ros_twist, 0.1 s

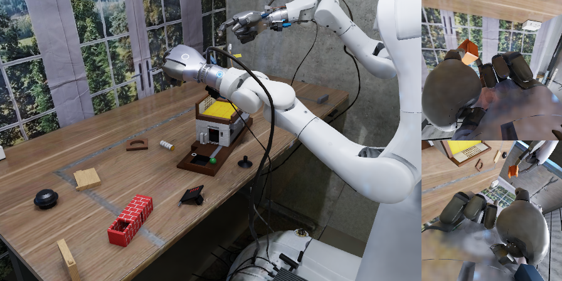R 543 -77 347, 1 92 -39, -90 18 41, 52, tips -75 -129 231, -73 -193 231, -38 -144 129, -10 -143 128, 2 -156 117. L 561 172 284, 72 -38 -57, 65 65 39, 30, tips -64 144 222, -64 185 223, -30 148 125, -9 148 127, 6 160 114. Camera -58 863 550, 51 -71 -48, -81 -58 0

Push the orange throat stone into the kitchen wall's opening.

right_twist: {linear: {x: 0.006, y: -0.019, z: 0.013}, angular: {x: 0.54, y: 0.34, z: -0.33}}
right_gripper: {position: 0.054}
right_thumb: {thumb_x: 0.000, thumb_y: 0.000, thumb_z: 0.000}
right_index: {index_x: 0.000, index_y: 0.000, index_z: 0.000}
right_middle: {middle_x: 0.000, middle_y: 0.000, middle_z: 0.000}
right_ring: {ring_x: 0.000, ring_y: 0.000, ring_z: 0.000}
right_little: {little_x: 0.000, little_y: 0.000, little_z: 0.000}
left_twist: {linear: {x: 0.019, y: -0.109, z: 0.056}, angular: {x: 0.50, y: 0.31, z: -0.27}}
left_gripper: {position: 0.015}
left_thumb: {thumb_x: 0.000, thumb_y: 0.000, thumb_z: 0.000}
left_index: {index_x: 0.000, index_y: 0.000, index_z: 0.000}
left_middle: {middle_x: 0.000, middle_y: 0.000, middle_z: 0.000}
left_ring: {ring_x: 0.000, ring_y: 0.000, ring_z: 0.000}
left_little: {little_x: 0.000, little_y: 0.000, little_z: 0.000}
